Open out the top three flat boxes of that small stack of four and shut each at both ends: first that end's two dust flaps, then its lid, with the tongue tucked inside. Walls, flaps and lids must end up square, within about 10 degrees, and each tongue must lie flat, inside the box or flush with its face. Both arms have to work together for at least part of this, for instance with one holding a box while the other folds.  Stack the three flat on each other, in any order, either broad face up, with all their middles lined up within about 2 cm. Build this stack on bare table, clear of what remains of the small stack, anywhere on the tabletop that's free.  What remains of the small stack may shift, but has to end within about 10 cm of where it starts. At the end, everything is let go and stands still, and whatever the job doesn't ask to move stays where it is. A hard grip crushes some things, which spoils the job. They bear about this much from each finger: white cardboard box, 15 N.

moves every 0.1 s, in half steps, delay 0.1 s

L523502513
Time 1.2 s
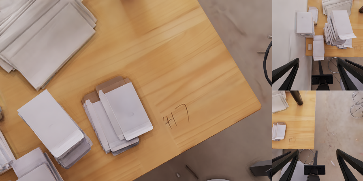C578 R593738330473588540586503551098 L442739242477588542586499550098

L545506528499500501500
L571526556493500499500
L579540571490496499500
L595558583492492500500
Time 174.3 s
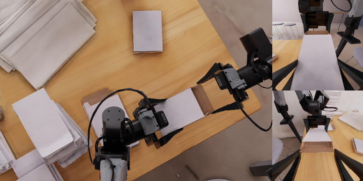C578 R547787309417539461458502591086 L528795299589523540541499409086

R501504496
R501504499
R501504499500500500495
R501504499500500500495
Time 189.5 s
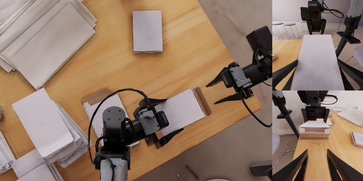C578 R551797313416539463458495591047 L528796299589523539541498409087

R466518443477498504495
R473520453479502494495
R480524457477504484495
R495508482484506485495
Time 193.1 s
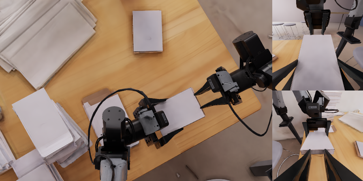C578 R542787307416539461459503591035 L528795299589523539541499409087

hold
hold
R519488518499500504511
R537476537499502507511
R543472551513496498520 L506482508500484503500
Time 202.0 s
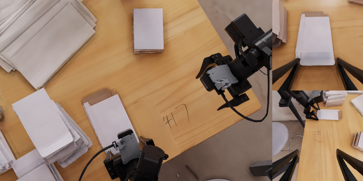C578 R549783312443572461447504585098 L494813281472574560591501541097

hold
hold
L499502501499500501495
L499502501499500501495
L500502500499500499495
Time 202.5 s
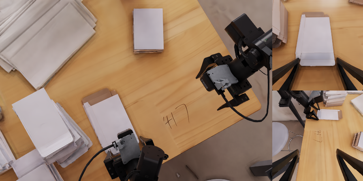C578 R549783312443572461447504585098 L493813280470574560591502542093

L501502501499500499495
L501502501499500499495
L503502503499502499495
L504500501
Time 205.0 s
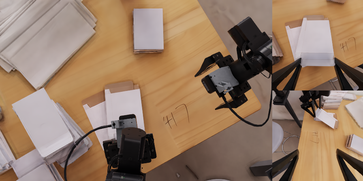C578 R547782312437571468448493585098 L501798286510588546599487502084

R493544469498508496500 L592438551489614457500
R490548469500508494500 L582442547493608455500
R489552471500508494500 L564454538500596459500
R491554472498510493500 L548464534507586460500
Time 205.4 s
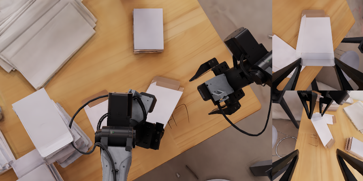C578 R543785310434570473450486585098 L511794291543589516586464465084

R491560475494510489500 L529474525513566468500
R492564476491508486500 L516478521515550475500
R495552482493506488500 L513486509515532487500
R501548487493506488500 L513494504513520495500
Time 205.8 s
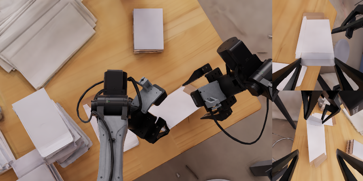C578 R538789308431569476452483586098 L516792293559580496564450441084

R508544488493506488500 L508496500510510498500
R511542488491504486500 L506496500506506500500
R514542488492502485500 L503496500504504498500
R514542488494502486500 L503496500504504498500
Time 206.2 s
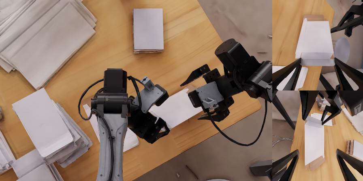C578 R538789308431568476453483587098 L516792293559580496562451439084

R514540488494502486500 L503496500504504498500
R512540487493502488500 L503496500
R512534490494502489500 L503496500
R508522494496502493500 L503496500
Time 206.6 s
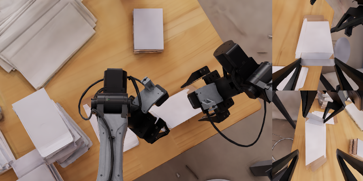C578 R539793306434571475453487587098 L516792293560580496562451438084

R504510498 L503496500
R501504499 L503496500
hold
hold
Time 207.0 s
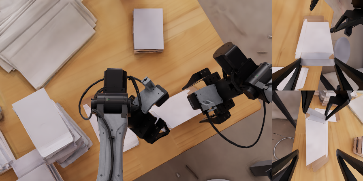C578 R539794306435572475453488588098 L516792293560580496561451437084

hold
R494516497499500499500
R487532496498500496500
R480548498
R477552501
R477548504
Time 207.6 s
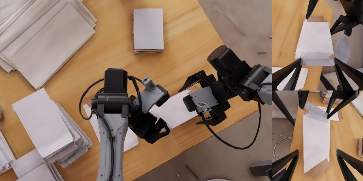C578 R536801306436572474453489587098 L516792293560580496561451437084

R479544502497504497500
R478520515494500500500
R477500528493498504500
R474490528490494505500
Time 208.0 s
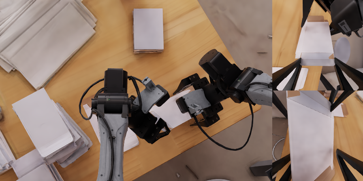C578 R535809305439574472453495588098 L516792293560580496561451437084

R471482522489490506500
R478486512486488503500
R482490508484486502500
R482486508486488503500
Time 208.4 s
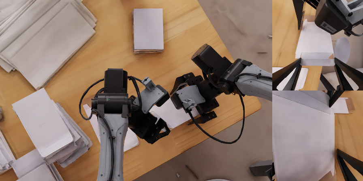C578 R533810306443574463450505587098 L516792293560580496561451437084

R482484511488488507500
R486488503495492506500
R490494496500494506500
R491492497502496504495
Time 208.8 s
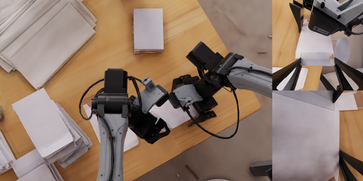C578 R533812304448573456448514584098 L516792293560580496561451437084

R496492502502498504495
R496492502502496504495
R496490502502496504495
R493490502503496506495
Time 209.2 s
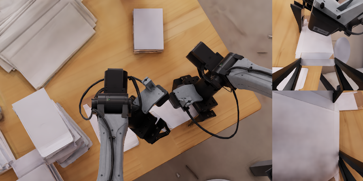C578 R533812304448573456448514584094 L516792293560580496561451437084

R493490502503498506495
R492484506497496506509
R492476509490494505500
R490476507487492505500
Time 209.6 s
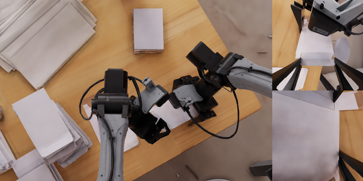C578 R534811304450573453447517583094 L516791293560580496561451437084

R487478505486492506500 L497504500
R487480502486492506500 L497506500
R490480499486492503500 L497506500
R493486493490494505500 L497506500
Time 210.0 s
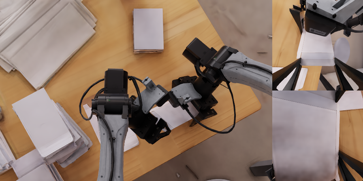C578 R534810303454571447445524580093 L517791293561579497560451437084

R495494487496496504500 L494506500
R495494490 L494506500
R496494493 L494506500
R496494493 L497506500
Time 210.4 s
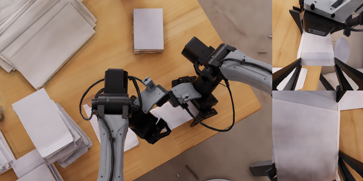C578 R534810303456571445444526579093 L517791293561579497560451437084

R496494493 L497506500
R496494493 L497506500
R496494493 L497506500
R496494493 L497506500
R497494492 L497504500
R497494492 L497504500
R497494494 L499504499
R498496496
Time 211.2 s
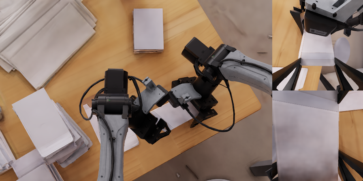C578 R533809302455569444443526578093 L516791293560580497561452437084

hold
hold
R502500504
R502500504
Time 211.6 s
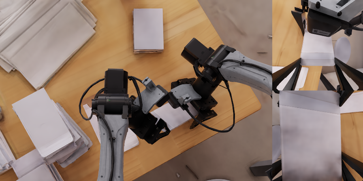C578 R533809301455568443443527577093 L516792293559580497561452437084

R502500504
R502500504
R502500504
R502500504
R502500504
R502500504501500499514
R502500504501500499505
R500500506
R500500506
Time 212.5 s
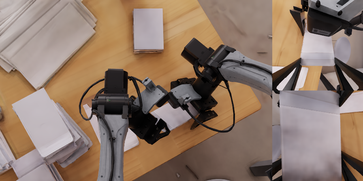C578 R533809301455569443443527577097 L516792292559580496561452437084

R499500504
hold
R518494525510504504500 L504498498514508508500
R537488545519506509500 L506494497530516517500
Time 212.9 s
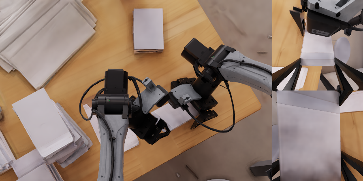C578 R534809301455569444442526578097 L516793293560580497561453436084

R548492551526510516500 L501492493542522528500
R551498551528510520500 L496480499554524536500
R546508532521510522500 L492478500558524538500
R540512521514510526500 L487488496554524539500
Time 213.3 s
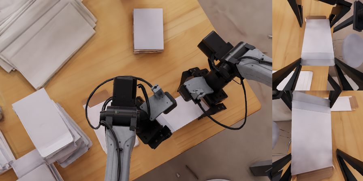C578 R540808309445571456445510583097 L518795293552585509558473423084

R533522509502508524500 L486494492541520535500
R527530501492504520500 L487494493532518530500
R490512488480498530500 L487496499518510519500
R457498479469494539500 L487498502507504510500
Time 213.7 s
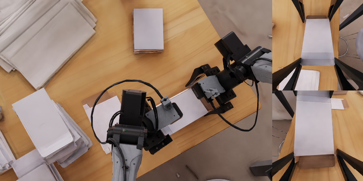C578 R544810312434565461448498585097 L516797293540588523553498415084

R449502455458494542500 L492492500503502506500
R451502438451498547500 L497490500
R460500435450498538500 L506488497
R472502433447496524500 L510488495503506500500
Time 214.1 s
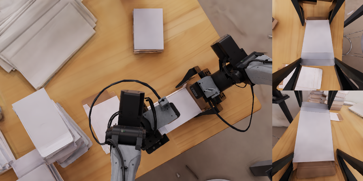C578 R535812309421543455447491584098 L514797293538589524554500416084

R489500459459498511500 L508488497503506500500
R499500480469502501500 L506488497
R505504489479502496495 L504490498
R507508490483500498495 L503490500
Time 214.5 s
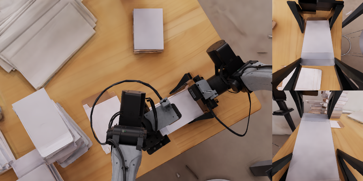C578 R532810306419534452448497585096 L515798293538589524553500415084

R507508490486500498495 L503488500
R505510491486500498500 L504488498
R505510491489500498500 L504490501
R505510491489500498500 L504492501
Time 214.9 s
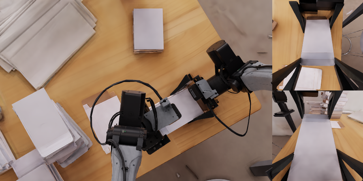C578 R532810306419532451447498585092 L515797293538589524553501415084

R504510493490502496500 L503494500
R505508494491502497495 L501494501
R503506497494500497495 L501496501
R501506499497500497495
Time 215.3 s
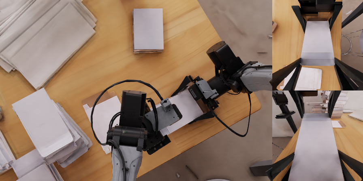C578 R533811305419531449447501585088 L515796293538589524552501415084

R500506500500500497495
R500506503501502499495
R500506503501502499495
R501506501500502497508 L501498501500500500515
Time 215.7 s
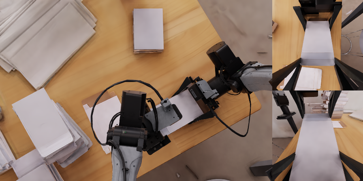C578 R533811305419530449447502585086 L515796293538589524552501415084

R501506501 L501498501500500500515
R501504501 L499498504500498500508
R501504501 L493498507
R500504500 L492498506
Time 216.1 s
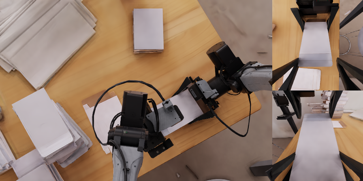C578 R533811305419530449447502585086 L516796292540589523551500414097

R500504500 L492500506
R501504501 L492500506
R501504501 L495500506
L496500504
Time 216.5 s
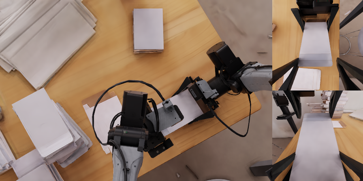C578 R533811305419530449447502585086 L516796292540589523551500414097

L494500503
L494502503
L496502502
hold
